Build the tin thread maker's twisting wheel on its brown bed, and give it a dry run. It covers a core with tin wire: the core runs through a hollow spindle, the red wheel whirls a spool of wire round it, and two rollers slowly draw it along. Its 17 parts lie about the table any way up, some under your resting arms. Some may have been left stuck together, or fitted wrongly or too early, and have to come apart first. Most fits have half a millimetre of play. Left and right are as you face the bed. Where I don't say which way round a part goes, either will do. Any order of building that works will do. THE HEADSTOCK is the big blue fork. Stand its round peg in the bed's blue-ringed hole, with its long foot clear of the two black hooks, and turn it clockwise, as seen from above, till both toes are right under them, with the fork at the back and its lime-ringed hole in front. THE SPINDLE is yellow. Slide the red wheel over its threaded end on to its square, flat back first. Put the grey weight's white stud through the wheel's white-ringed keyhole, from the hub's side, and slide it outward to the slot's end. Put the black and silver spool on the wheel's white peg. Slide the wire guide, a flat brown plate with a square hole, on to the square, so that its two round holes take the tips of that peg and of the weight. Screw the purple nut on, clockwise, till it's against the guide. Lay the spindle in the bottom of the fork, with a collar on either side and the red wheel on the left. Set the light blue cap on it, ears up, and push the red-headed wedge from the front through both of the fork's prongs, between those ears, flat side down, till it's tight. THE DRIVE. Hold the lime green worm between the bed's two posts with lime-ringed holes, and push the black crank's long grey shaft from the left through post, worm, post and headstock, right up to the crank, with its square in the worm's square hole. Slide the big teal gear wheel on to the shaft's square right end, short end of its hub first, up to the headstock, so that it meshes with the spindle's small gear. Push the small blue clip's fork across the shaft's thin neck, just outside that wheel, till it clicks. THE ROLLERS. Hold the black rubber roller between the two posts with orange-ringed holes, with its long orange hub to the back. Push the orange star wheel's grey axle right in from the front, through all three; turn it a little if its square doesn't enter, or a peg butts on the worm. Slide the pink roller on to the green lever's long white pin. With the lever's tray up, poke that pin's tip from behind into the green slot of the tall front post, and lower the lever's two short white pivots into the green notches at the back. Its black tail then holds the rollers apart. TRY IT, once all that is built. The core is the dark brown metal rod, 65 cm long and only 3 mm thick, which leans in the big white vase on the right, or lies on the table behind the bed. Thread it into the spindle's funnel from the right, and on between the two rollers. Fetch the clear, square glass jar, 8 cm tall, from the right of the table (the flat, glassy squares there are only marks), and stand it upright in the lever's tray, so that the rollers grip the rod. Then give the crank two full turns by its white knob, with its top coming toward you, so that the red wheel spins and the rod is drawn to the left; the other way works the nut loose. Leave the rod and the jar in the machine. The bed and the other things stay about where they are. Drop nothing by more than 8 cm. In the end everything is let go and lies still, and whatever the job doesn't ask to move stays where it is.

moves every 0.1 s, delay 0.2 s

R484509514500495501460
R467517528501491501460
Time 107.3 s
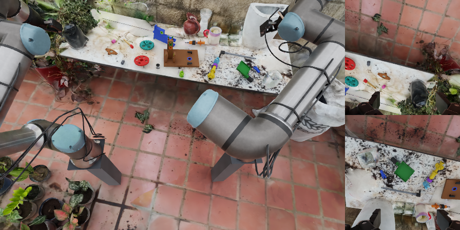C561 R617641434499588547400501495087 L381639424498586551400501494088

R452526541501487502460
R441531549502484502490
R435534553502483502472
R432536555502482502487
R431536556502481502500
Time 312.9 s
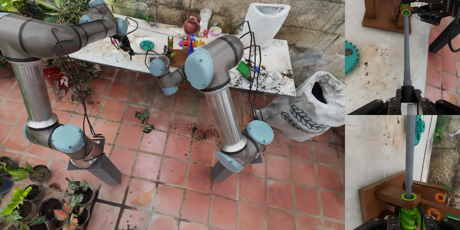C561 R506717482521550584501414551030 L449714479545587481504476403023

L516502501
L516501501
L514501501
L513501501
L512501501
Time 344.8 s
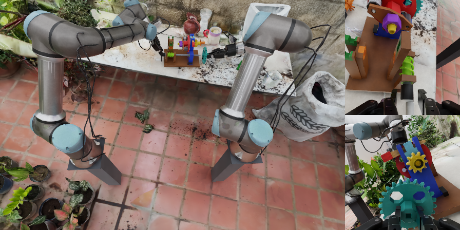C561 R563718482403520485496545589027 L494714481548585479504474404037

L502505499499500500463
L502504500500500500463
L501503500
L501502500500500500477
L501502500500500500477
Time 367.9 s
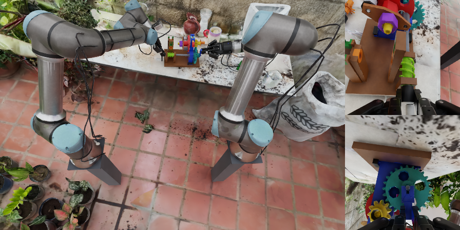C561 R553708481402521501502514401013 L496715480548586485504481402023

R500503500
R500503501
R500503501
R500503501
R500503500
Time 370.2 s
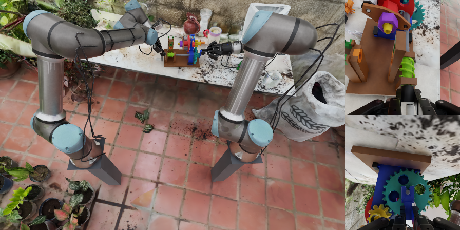C561 R553709481402521501502514401013 L496715480548586485504481402023

R501497500
R501497500
R501497500
R501497500500500500514 L500500500500500500514
R501497500500500500514 L500500500500500500514
R501497500500500500514 L500500500500500500514
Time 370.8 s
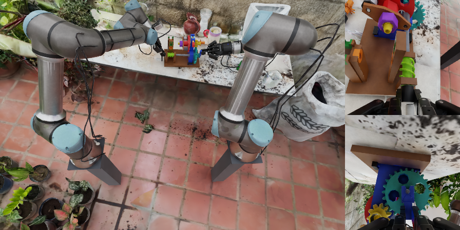C561 R553709481402521501502514401013 L496715480548586485504481402023

R501498500501500500514 L500500500500500500514
R501498501501500500509 L500500500500500500507
R501498501
R501498501
hold
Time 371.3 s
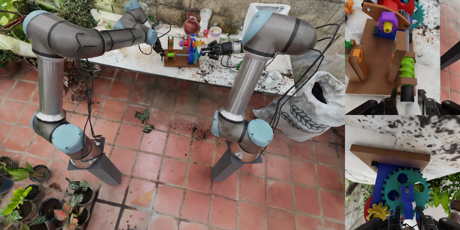C561 R553709480402521501502514401027 L496715480548586485504481402036

hold
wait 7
R508499500 L497493502
R515497499 L493486503
R529493496503498499514 L485472506498498502507
R541489494506496497514 L479459508497495503507
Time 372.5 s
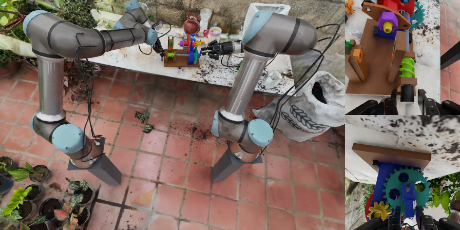C561 R554708481402521501502514401027 L496715481548586485504481402036

R535484485518489493514 L479456511491483507507
R526481478529483489514 L480456512486472512506
R515480475538477487500 L483459514481462516500
R508480475543473485500 L485461514479456519500
R505481479546470484500 L486463515478452520500
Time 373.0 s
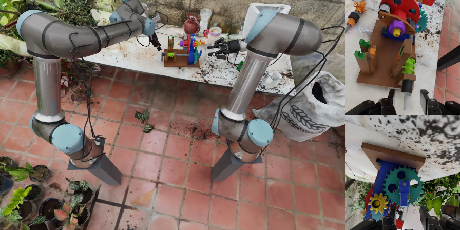C561 R563704477404527495513530405041 L490703483544588485521473406043

R502482483547469484500 L487463515478450521500
R502484488547467484500 L487465514479449521500
R502486493547466484500 L488466514480448522500
R503488499547465484500 L488466514482447522500
R503490505546465483500 L488466514483447522500
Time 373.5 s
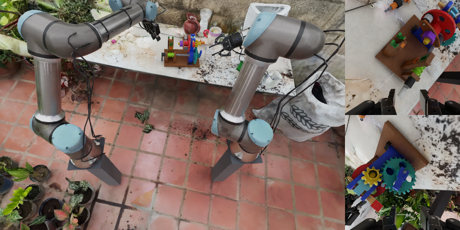C561 R565699471413547484546564438041 L486692488533593484569464437043

R503492511545464483500 L488466515485446522500
R503494515545464483500 L487466515486446522500
R503496521544463483500 L490475511490459517500
R504498525544462482500 L493484507493472512500
R503501530543462481500 L496492504496484507500
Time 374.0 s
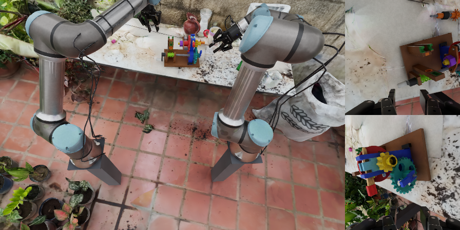C561 R566697474430569483571570494041 L482681493521596483597477490043

R503503534542461481500 L498497502498492504500
R502506539541461480500 L499500501499497502500
R502509542540461479500
R501512547540461478500
R500516550539461477500
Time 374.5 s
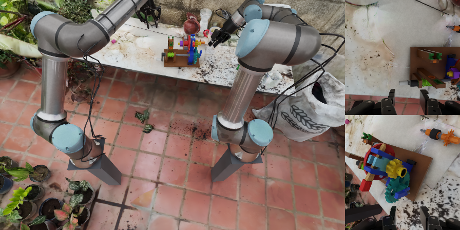C561 R567698483450586494573546551041 L481679494518597483598483504043

R499521553538461475500
R498524556538461474500
R496529559537462472500
R495532562537463471500
R493537564536464469500
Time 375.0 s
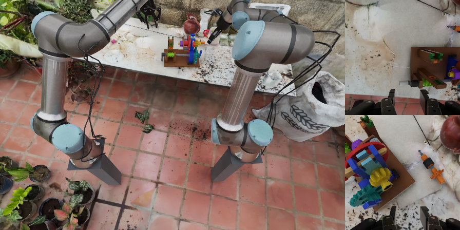C561 R567703499471594516550500587041 L481679494517597482598483504043

R491541566535465468500
R492533551526473475500
R494523534518482483500
R496514519510490490500
R498508509505495495500
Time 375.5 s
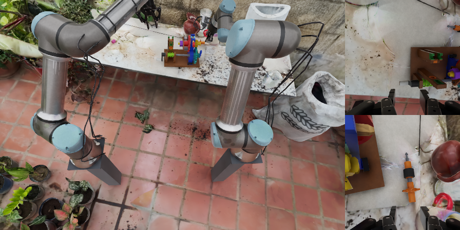C561 R565713517489590542512459591041 L481679494517597482598483503043

R499505503502498497500
R499504501
R499503500
R499502499
hold
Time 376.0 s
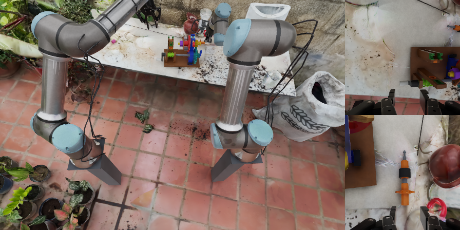C561 R564715520491589546507455589041 L481679494517597482598483503043

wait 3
R499510505
R498520510
R497529515499500500500
R496533518
R496534518
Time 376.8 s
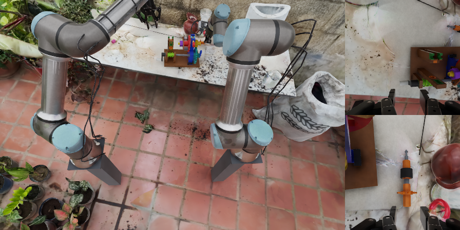C561 R564719521491589545507456589041 L481679493517597482598483503043

R496533518
R497527515
R498521512
R499513508
R499508506
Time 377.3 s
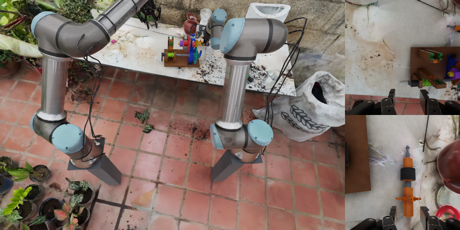C561 R563728525491589544507456590041 L481679493517597482598483503043

R500504504500499500460
R500502503500499500460
R500500502501499500460
hold
R501500501501500500472
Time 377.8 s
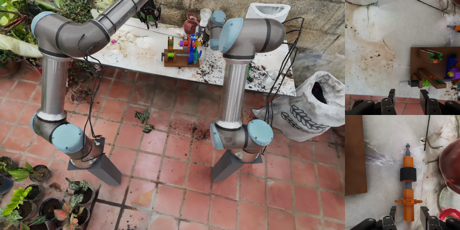C561 R562730526491589544506456590028 L481679493517597482598483503043

R501500501500500500483
R501500500500500500483
R501500500500500500483
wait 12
R500487500
R500473500
R498451498
R496432497
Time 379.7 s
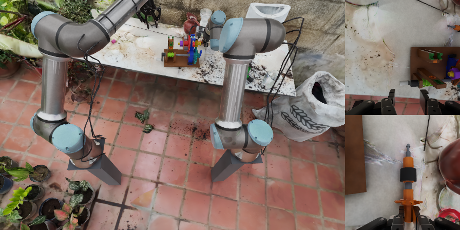C561 R563729526491589544506456590017 L481679494517597482598483503043

R488420491499507506490
R481413485498513512490
R470414477496521520490
R461417470494527526490
R451425462491531530490
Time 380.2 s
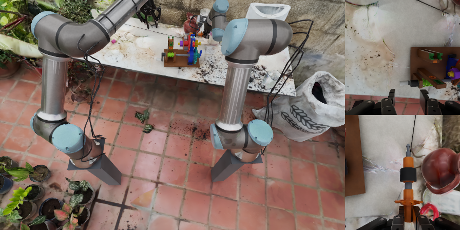C561 R560708524489589544515458589017 L481679494517597482598483503043

R444432456489534532490
R437442450487534532490
R433450446486535532490
R429461443484534532490
R426468441482534532490
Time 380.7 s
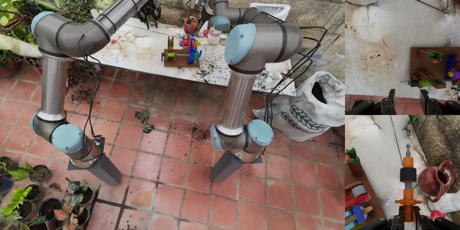C561 R544687512475588541555478581017 L481679494517597482598483503043

R423478440480534531490
R422486439478534531490
R421496439475535530490
R420504440472536530490
R422515443469537530490
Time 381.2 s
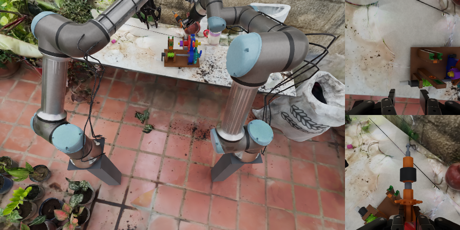C561 R522680494460585536581515556017 L481679494517597482598483503043

R425525446466537530490
R432541454471531525490
R439555462475525520490
R456548474483516513490
R471535483490509508490
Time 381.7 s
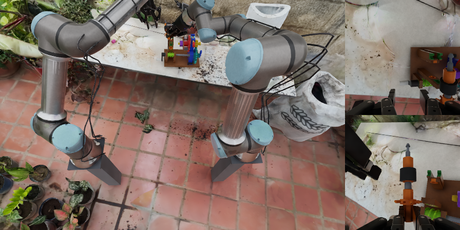C561 R499686478447580527585551514017 L481679494517597482598483503043

R484521491494505504490
R492512495497502502490
R496506498
R497504499
R498502499
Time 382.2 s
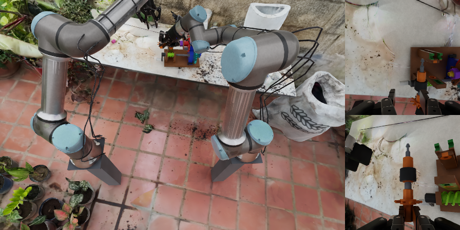C561 R493695474444579524582557503017 L481679494517597482598483503043

hold
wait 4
L511510498
L521521495
L529531493
L534539491
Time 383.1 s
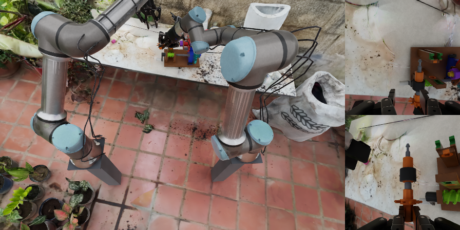C561 R492695474444579523582558502017 L482680493518597483598483503043

L530542491
L524543491
L517537493
L511531494
L507521496
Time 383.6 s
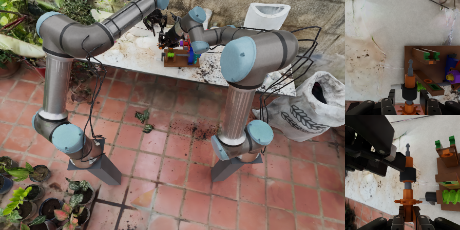C561 R492695474444579523582558503017 L491691491517597483598483503043

L504513497
L503507498500501500460
L502504499500501500460
L501502499500501500460
L501502499
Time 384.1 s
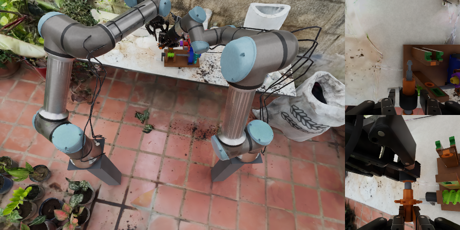C561 R492695474444579524582558503017 L492696490517597483598483503042

L501502499500500500471
L500501499500500500471
L500501499500500500471
hold
hold
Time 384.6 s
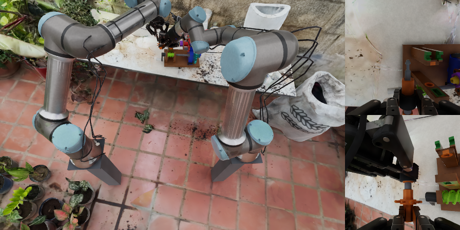C561 R492695474444579524582557502017 L492697490517597483598483502029

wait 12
R500500499
R500500497
R500501494
R500500491
R501500488
R500500486 L500498501
R500500484 L500498501
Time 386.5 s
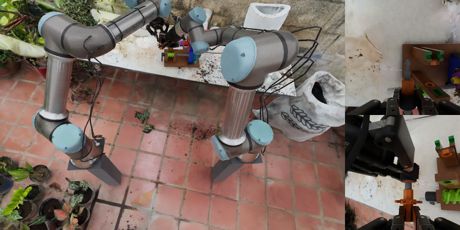C561 R492695473443579524582558503017 L493697490517597482598483502030

R500500483 L500498501
R500500482 L500498501
R500500482 L500498501
R500501482 L500498501
R500501482
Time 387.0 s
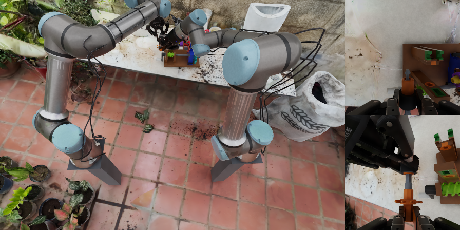C561 R492695469443579524582558503017 L493697490517597482598483502030

R500501482
R500501482
R500501482
R500501483
R500502482
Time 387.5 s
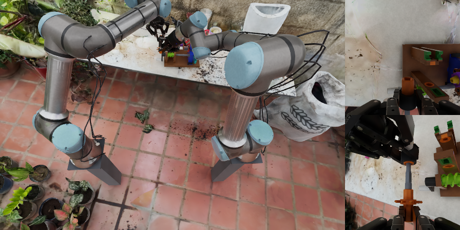C561 R492695464443579524582558503017 L493697490517597483598483502030

R500502482
R500502482
R500502482
R500501482
R501501483
